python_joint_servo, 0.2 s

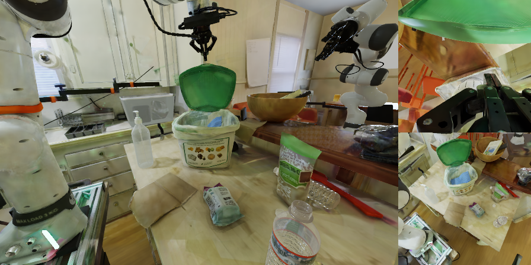R joints 22 9 -10 -74 16 104 -49, 650 212 481, 30 31 -90, -85 52 -10, 0. Camera 283 -509 381, 38 86 -34, 91 -41 -4
arm.servo_j([0.381, 0.163, -0.173, -1.285, 0.280, 1.817, -0.862])
arm.gripper.move(0.000)

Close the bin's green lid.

arm.servo_j([0.388, 0.198, -0.153, -1.310, 0.319, 1.927, -0.879])
